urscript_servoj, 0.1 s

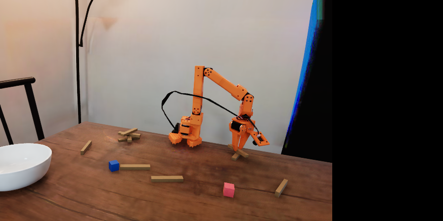R joints -90 -3 33 61 -133, 9 161 30, 3 -3 -100, -69 73 -4, 12. Camera 635 88 275, -94 -23 -24, -26 96 8
servoj([-1.5750, -0.0594, 0.5772, 1.0680, -2.3204])
rq_move(229)

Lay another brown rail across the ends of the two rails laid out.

servoj([-1.3274, -0.0356, 0.4371, 1.1556, -2.0552])
rq_move(255)
